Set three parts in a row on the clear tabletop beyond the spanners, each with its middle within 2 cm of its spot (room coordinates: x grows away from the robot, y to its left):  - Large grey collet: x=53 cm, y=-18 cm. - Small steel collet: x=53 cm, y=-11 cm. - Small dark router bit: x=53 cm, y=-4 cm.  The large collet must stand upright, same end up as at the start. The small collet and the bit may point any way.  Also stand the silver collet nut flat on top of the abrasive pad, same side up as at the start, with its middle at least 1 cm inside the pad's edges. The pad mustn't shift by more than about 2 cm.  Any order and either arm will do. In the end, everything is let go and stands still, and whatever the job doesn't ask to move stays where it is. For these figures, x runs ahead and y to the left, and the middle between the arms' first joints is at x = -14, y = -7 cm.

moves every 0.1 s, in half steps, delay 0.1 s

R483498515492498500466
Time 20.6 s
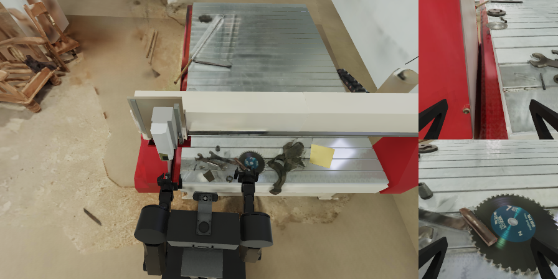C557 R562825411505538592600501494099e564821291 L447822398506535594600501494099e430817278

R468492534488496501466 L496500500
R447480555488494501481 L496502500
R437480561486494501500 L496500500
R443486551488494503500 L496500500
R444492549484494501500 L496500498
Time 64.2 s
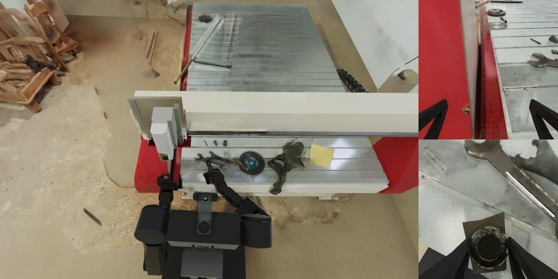C557 R504836405476582552591500542043e577810334 L447822398506535594600501494099e430817277

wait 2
R500500500500500500527
R500500500500500500527
R500500500500500500524
R502500500500500500505
hold
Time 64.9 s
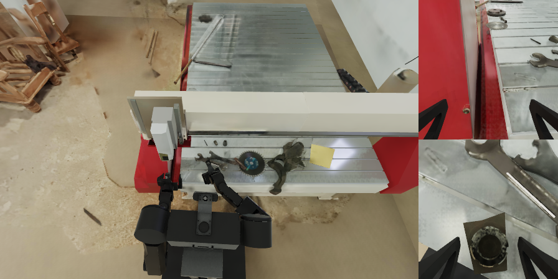C557 R504836405476582552591500542069e577810334 L447822398506535594600501494099e430817277

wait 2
R506480492
R509462484
R513434477
R521424471
R527424471
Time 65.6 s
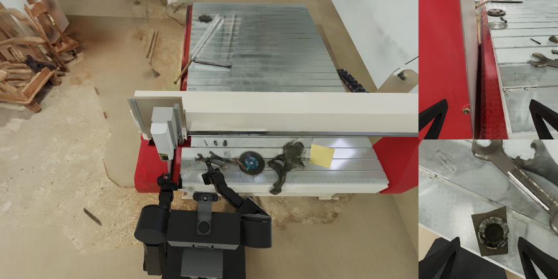C557 R505829400476583550591501542069e577809334 L447822398506535594600501494099e430817277

R524426469
R517452483
R510478497e518488509
R512496503e514488509
R512498505
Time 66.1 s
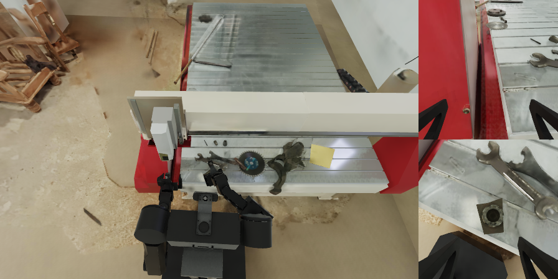C557 R507819394475583551591501542069e581808333 L447822398506535594600501494099e430817277

R510494505
R508494506
R508496504
R504498502
hold
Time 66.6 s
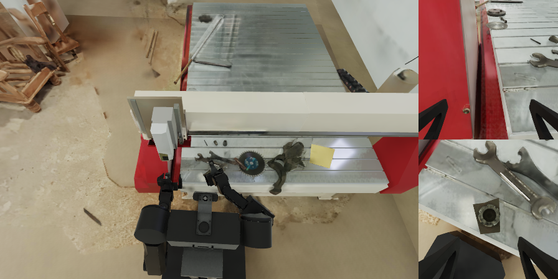C557 R508819395476582551591500542069e582807334 L447822398506535594600501494099e430817277

hold
hold
hold
hold
hold
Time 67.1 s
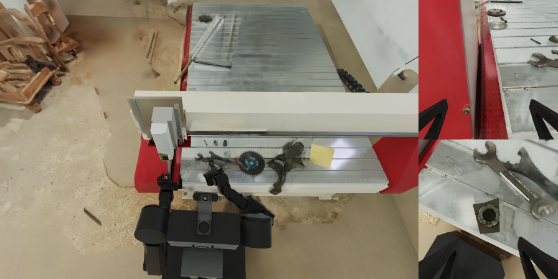C557 R509819395476582551591500542069e582807334 L447822398506535594600501494099e430817277

hold
hold
hold
hold
hold
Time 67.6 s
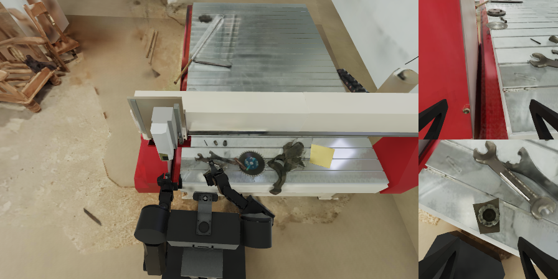C557 R509819395476582551591500542069e582807334 L447822398506535594600501494099e430817277

hold
hold
hold
hold
hold
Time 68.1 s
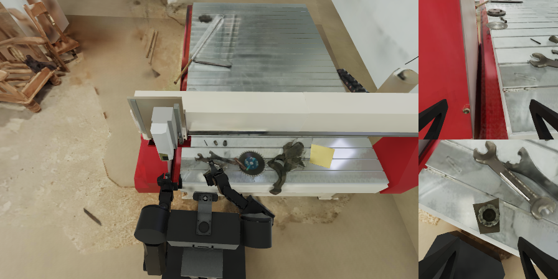C557 R509819395476582551591500542069e582807334 L447822398506535594600501494099e430817277

done
